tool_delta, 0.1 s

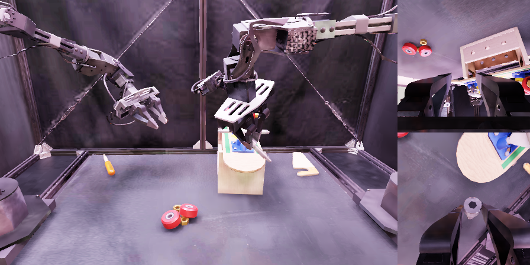R 110 201 507, 16 94 30, 63 -33 70, 21. L -116 230 718, 62 73 -27, 49 -10 87, 35. Camera 409, 0 34 94, 100 0 0

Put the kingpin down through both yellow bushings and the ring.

R543569490494515539479 L485523530507471447499
